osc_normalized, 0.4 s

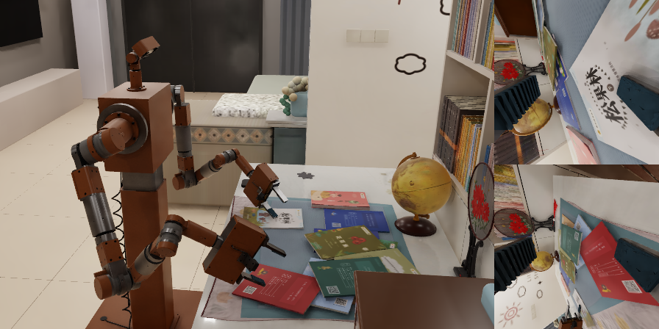R 516 -539 161, 79 29 -54, -51 -18 -84, 88. L 499 64 56, 66 -54 -52, -39 34 -85, 87. Base. Head 0 52. Camera 605 -1717 877, -12 93 -34, 99 13 0

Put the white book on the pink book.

[0.000, 0.000, 0.000, 0.000, 0.000, 0.000, -1.00, -0.122, 0.032, 0.000, -0.002, -0.005, 0.003, -1.00, 0.000, 0.000, 0.000, 0.000, 0.000]
